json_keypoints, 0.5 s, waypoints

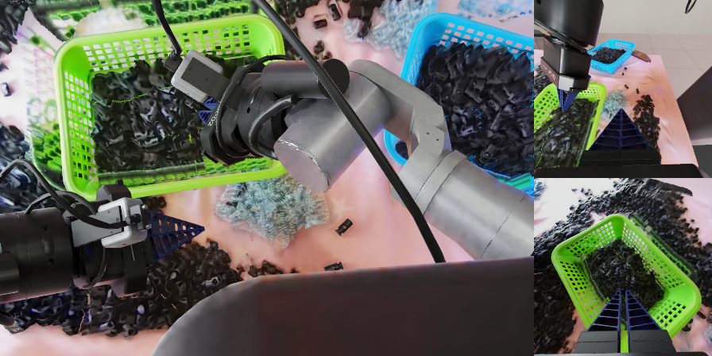R 409 69 106, 34 55 -76, 85 -53 -1, 10. L 252 85 155, 13 -88 -46, -99 -14 0, 0. Camera 139 13 1017, 19 -1 -98, -8 -100 0
{"right": {"points": [369.1, 2.9, 197.9, 396.5, 76.9, 106.3, 422.0, 61.0, 106.1]}, "left": {"points": [236.9, 191.0, 210.2, 242.4, 84.0, 155.4, 262.2, 86.9, 155.4]}}

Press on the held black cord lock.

{"right": {"points": [376.7, 4.8, 172.3, 408.8, 73.1, 78.5, 425.6, 62.2, 78.5]}, "left": {"points": [236.9, 191.0, 210.1, 242.6, 84.0, 155.1, 262.4, 87.0, 155.1]}}
